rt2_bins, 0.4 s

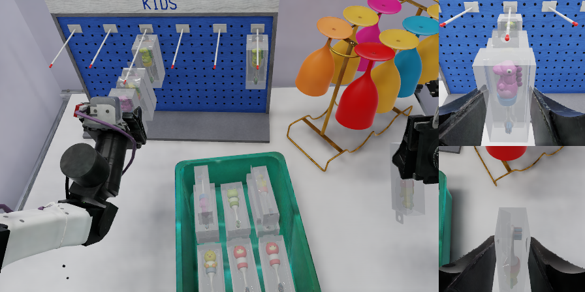R 257 -298 274, 84 7 -53, 8 -100 -1, 30. L 404 224 253, 97 -4 25, -5 -100 0, 47. Camera -122 -4 751, 65 5 -76, 2 -100 -4

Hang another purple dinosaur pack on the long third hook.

0 128 128 128 128 128 128 210 130 127 126 128 129 128 156
